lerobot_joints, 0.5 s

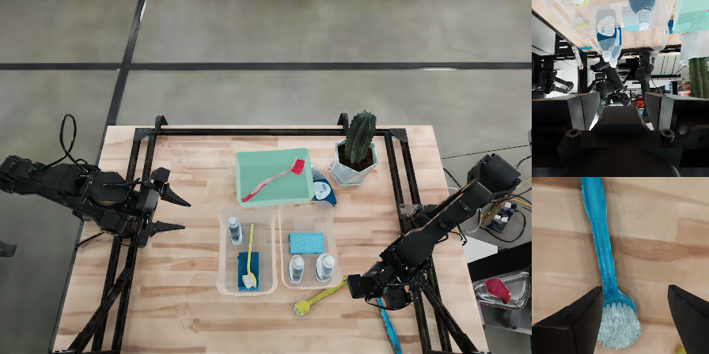R joints 41 79 39 -35 -17 -54, -206 -293 63, -39 2 -92, -12 99 7, 41. L joints -16 40 50 -40 -8 -2, -49 212 294, -12 -88 -47, 99 -15 3, 49. Camera -297 13 1043, 42 0 -91, 0 -100 0
{"right_j1.pos": 41.2, "right_j2.pos": 78.8, "right_j3.pos": 39.2, "right_j4.pos": -34.8, "right_j5.pos": -17.0, "right_j6.pos": -54.2, "right_grip.pos": 51, "left_j1.pos": -16.3, "left_j2.pos": 40.0, "left_j3.pos": 49.8, "left_j4.pos": -40.4, "left_j5.pos": -7.8, "left_j6.pos": -2.3, "left_grip.pos": 62}

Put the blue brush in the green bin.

{"right_j1.pos": 41.8, "right_j2.pos": 80.0, "right_j3.pos": 39.6, "right_j4.pos": -35.0, "right_j5.pos": -17.2, "right_j6.pos": -55.1, "right_grip.pos": 52, "left_j1.pos": -16.3, "left_j2.pos": 40.0, "left_j3.pos": 49.8, "left_j4.pos": -40.4, "left_j5.pos": -7.8, "left_j6.pos": -2.3, "left_grip.pos": 63}
